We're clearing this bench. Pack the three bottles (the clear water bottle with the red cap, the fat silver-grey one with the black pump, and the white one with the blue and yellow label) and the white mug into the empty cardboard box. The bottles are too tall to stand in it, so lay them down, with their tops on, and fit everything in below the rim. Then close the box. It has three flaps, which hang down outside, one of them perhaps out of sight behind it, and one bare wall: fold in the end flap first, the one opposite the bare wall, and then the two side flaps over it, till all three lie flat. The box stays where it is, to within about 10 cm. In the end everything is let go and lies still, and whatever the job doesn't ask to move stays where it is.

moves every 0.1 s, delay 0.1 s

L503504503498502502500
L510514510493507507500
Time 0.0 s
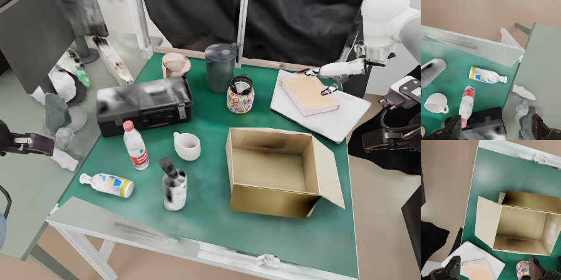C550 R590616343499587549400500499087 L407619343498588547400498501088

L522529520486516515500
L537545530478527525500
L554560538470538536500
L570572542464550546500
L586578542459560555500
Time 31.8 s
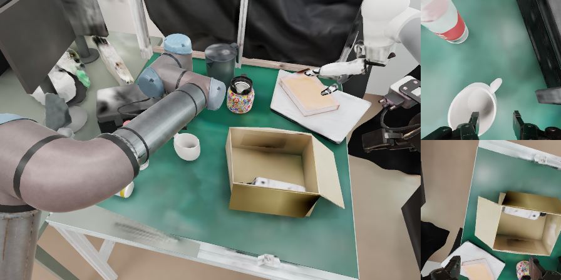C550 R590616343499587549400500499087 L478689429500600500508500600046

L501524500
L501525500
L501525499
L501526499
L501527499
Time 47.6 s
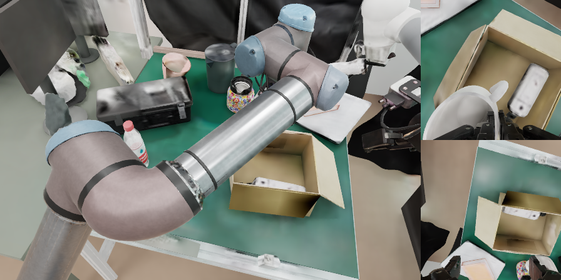C550 R590616343499587549400500499087 L547655399500600500534500406007

L502524504500492500493
L502525504500492500493
L501526504500491500493
L501527504500491500493
L501524504500492500493
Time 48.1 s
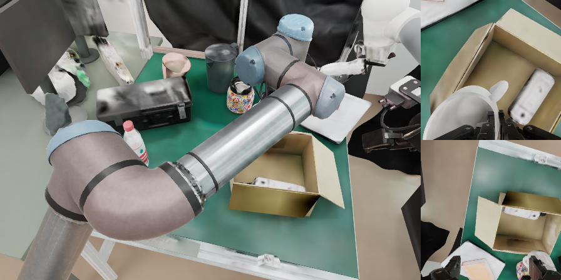C550 R590616343499587549400500499087 L547661400500600500541500409007

L501524504500492500493
L500525504500492500493
L500520503500494500493
L498521503500494500493
L497522503500495500493
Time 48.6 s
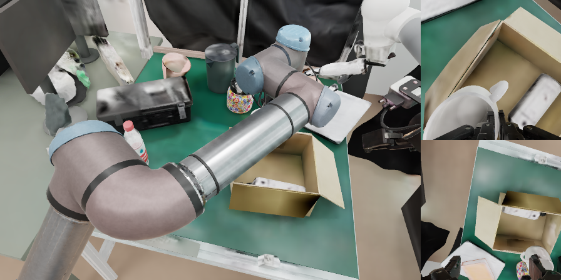C550 R590616343499587549400500499087 L548668400500600500548500412007

L497519503500496500493
L496520503500497501493
L495521503
L495519502
L493520502
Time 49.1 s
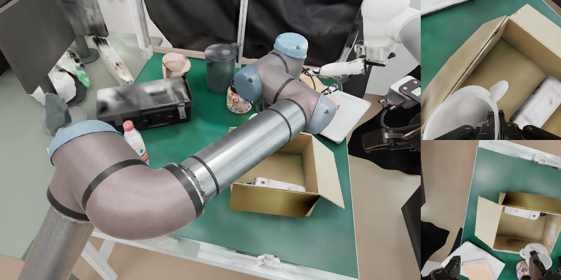C550 R590616343499587549400500499087 L548673401500600500551500414007

L492522502
L491523502
L491524502
L491524502
L490524502
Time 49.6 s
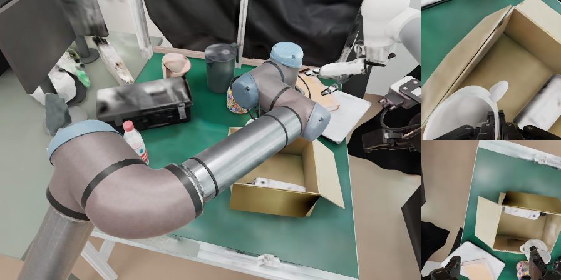C550 R590616343499587549400500499087 L546679401499600500551500414007

L491522502
L491521502
L491521502
L490522502
L490523502
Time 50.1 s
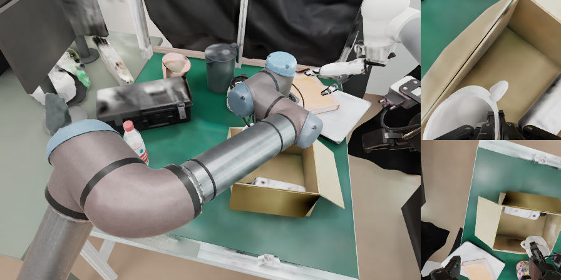C550 R590616343499587549400500499087 L543687402499600500551500414007

L490523502
L490523502
L491522502
L490523502
L490524502
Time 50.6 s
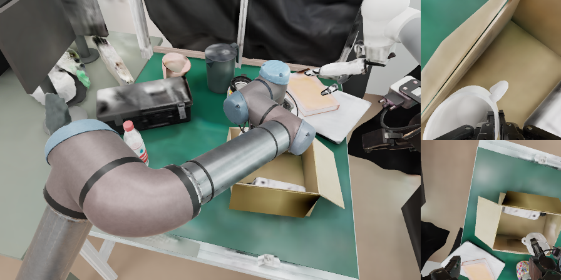C550 R590616343499587549400500499087 L541692402500600500551501414007

L490525502
L490526501
L490526501
L490526501
L491525501
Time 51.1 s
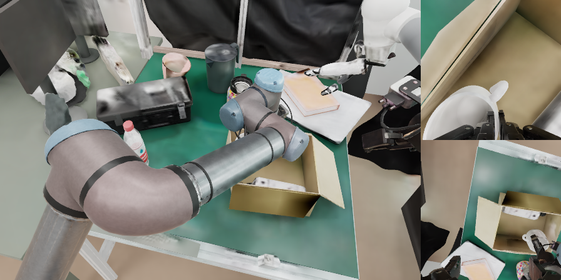C550 R590616343499587549400500499087 L539699402500600500551501414007

L492519501499499500517
L494514501499499500517
L496509501499499500517
L497506501500500500517
L498505501500500500507
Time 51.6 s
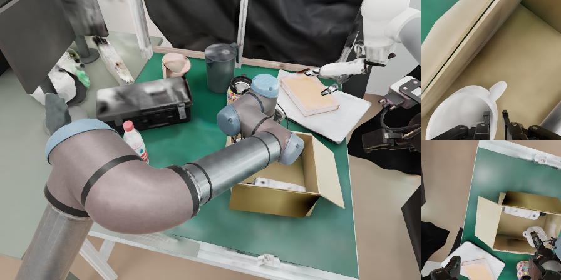C550 R590616343499587549400500499087 L537703403500600500552500414020

L498504500
L499502500
hold
hold
hold
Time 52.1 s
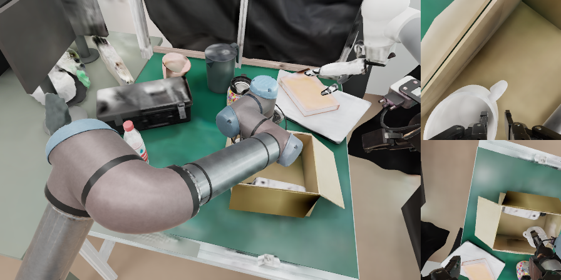C550 R590616343499587549400500499087 L537704403500600500552500414024

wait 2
L500493500
L500487500
L500481500
L501479501
L501477501
L501478501
L501478500
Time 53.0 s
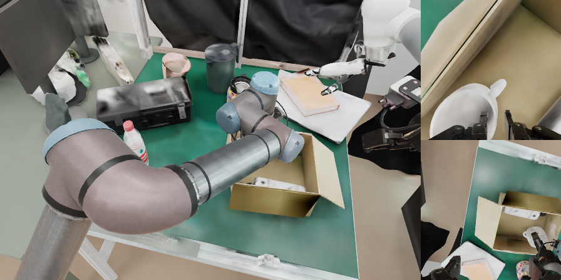C550 R590616343499587549400500499087 L537701403500600500552500414024

L500478500
L500477500
L500477500
L501476500
L501475500
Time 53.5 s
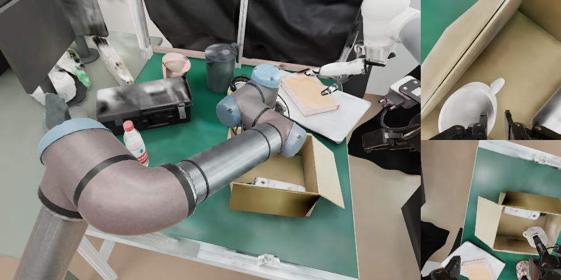C550 R590616343499587549400500499087 L536695403500600500552500414024

L501474500
L501473500500500500540
L501473500500500500540
L500472500500500500540
L500472500500500499540
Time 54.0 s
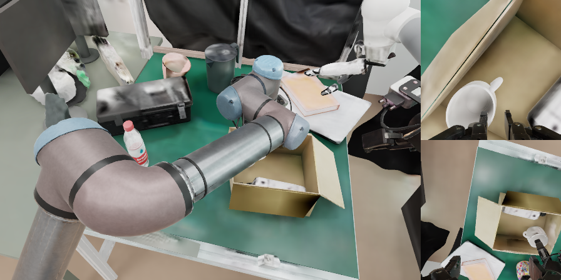C550 R590616343499587549400500499087 L536688403499600500552500414031

L500472500500500499540
L501473500500500499534
L500479501500500499524
L500485501500500500524
L500490500501500500512
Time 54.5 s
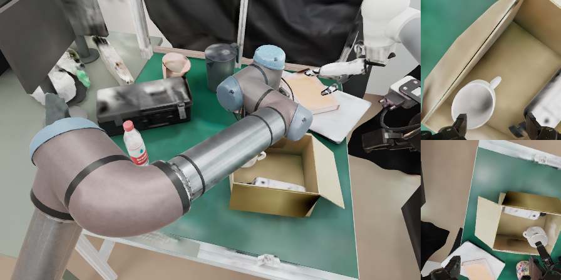C550 R590616343499587549400500499087 L537681403500600499552500414086

L500493500
L500495500
L501496500
L501497499
L501498499
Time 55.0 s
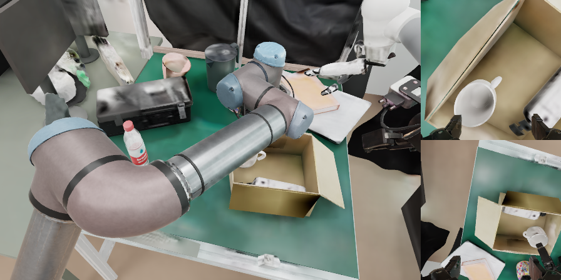C550 R590616343499587549400500499087 L536679403500600500552500414087

hold
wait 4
L477505500500503507500
L427510498500512522500
L378510495498521536500
L388508496498519533500
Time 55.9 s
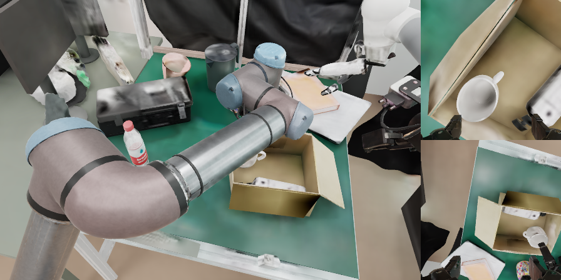C550 R590616343499587549400500499087 L531680403493600501548504413087

L392503495497520532500
L427500496497514522500
L453499497498509514500
L473499499498505508500
L486499499499502504500
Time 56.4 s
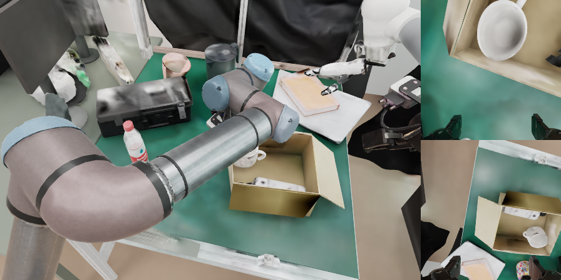C550 R590616343499587549400500499087 L502681402465593504529515405087

L493499500
L496500500
L498500500
hold
hold
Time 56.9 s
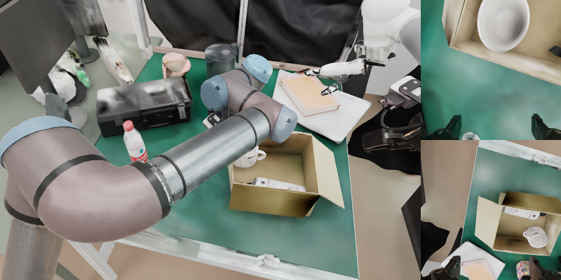C550 R590616343499587549400500499087 L500681402463593504528515405087

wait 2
L496503500500501501500
L481510500500504507500
L460519500499508515500
L437528500498513525500
L416533499497518534500
L401534498495522541500
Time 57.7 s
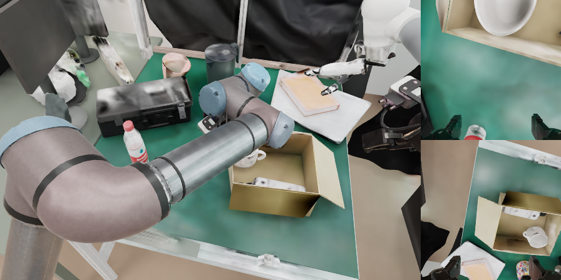C550 R590616343499587549400500499087 L492685403453588506521517404087

L394531498493526545500
L395526498491529547500
L403519499490530546500
L416513500489529542500
L433508500490525536500
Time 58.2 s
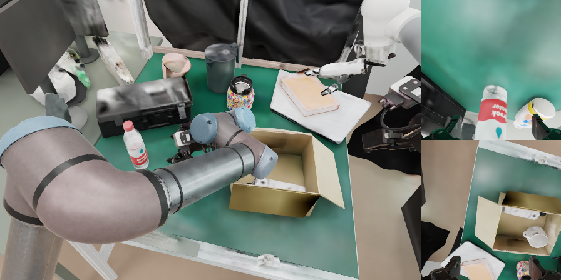C550 R590616343499587549400500499087 L459694403420556521483512402087

L452505501492519527500
L470502501494512518500
L484501501497507511500
L492501500498504506500
L496502500499502503500
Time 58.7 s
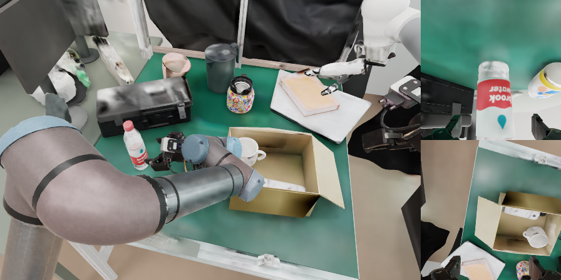C550 R590616343499587549400500499087 L447695404413539531467501406087

L498502500
hold
hold
hold
hold
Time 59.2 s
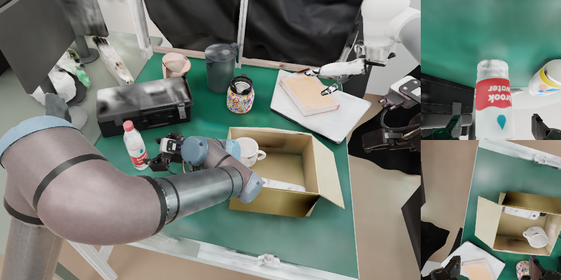C550 R590616343499587549400500499087 L446696404413537532466500406087

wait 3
L497501501500500500495
L494503503500500500495
L492503504500500500495
L491504505
L491504504
L492503504
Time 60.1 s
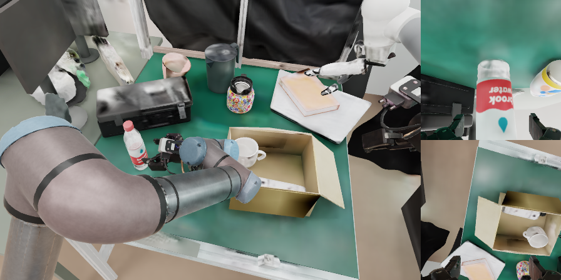C550 R590616343499587549400500499087 L445696405413537532466500406082

L492503504
L491503503
L488505504
L484506505
L481508506
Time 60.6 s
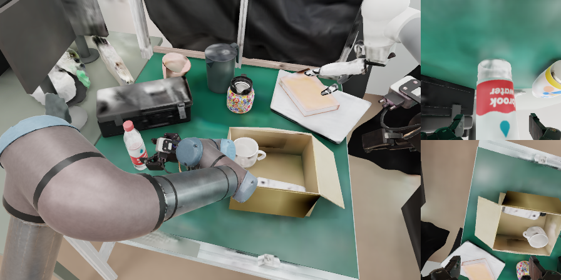C550 R590616343499587549400500499087 L442698406413537532466500406082

L479508507
L482507506
L482507506
L482507506
L481508506
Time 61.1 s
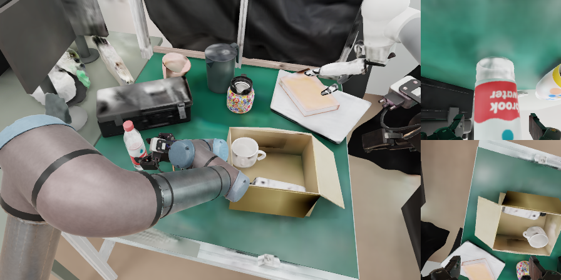C550 R590616343499587549400500499087 L437700408413537532466500406082

L481507505
L482507505
L486505504
L491504503500500500460
L494502502500500500460
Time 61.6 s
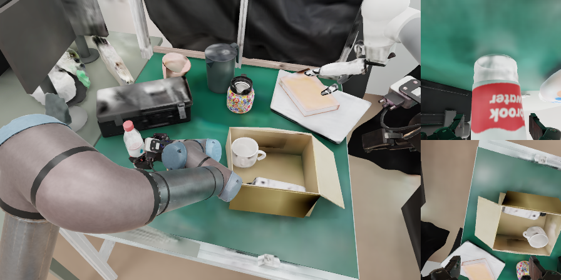C550 R590616343499587549400500499087 L432702410413537532466500406082

L497501501500500500460
L498500500
L499500500500500500460
L499500500500500500460
L499500500500500500460
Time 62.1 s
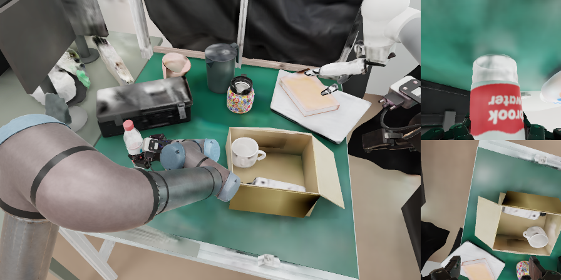C550 R590616343499587549400500499087 L432702410413537532465500406059

L499500500500500500460
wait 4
L500494499
L500488499
L500482499
L501477500
L501475500
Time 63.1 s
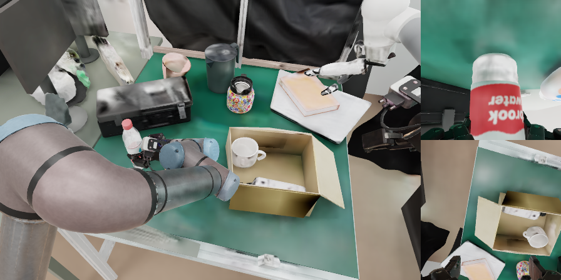C550 R590616343499587549400500499087 L431700410413537532465500406059

L502474501
L502480501
L502486501
L502491501
L502494501
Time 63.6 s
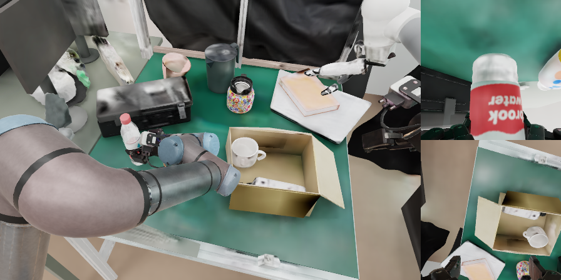C550 R590616343499587549400500499087 L431695410413537532465499406059

L501496501
L501498500
hold
hold
hold
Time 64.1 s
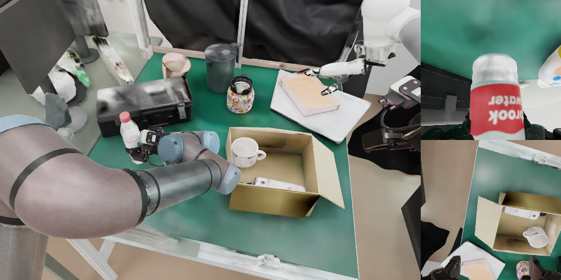C550 R590616343499587549400500499087 L431693410413538532466500406059

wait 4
L505501501501499497490
L520499503506495489490
L545496506512491476490
L575489511519487462490
L607480515523484449490
L634468518525483439490
L612471515519488450490
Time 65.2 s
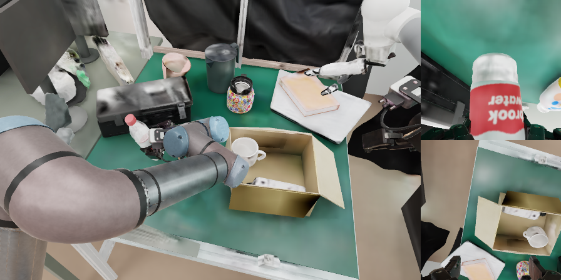C550 R590616343499587549400500499087 L447692411423557530478520405059

L623459516518489448490
L625450514515492449490
L599457511511494460490
L594453508510496462490
L574459505507498471490
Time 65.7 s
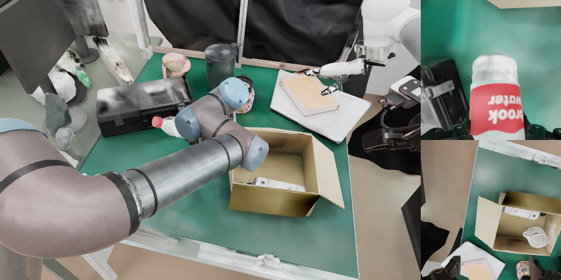C550 R590616343499587549400500499087 L486680415462586535508541409058

L552469503505499479490
L533479502503499487490
L518487501502500493490
L509492501501500496490
L504495501
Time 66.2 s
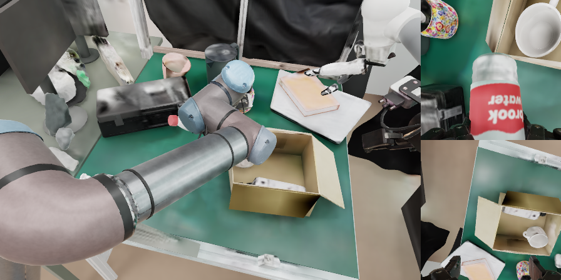C550 R590616343499587549400500499087 L498674415476590538516542411059

L502496501
L501497501
L500498501
hold
hold
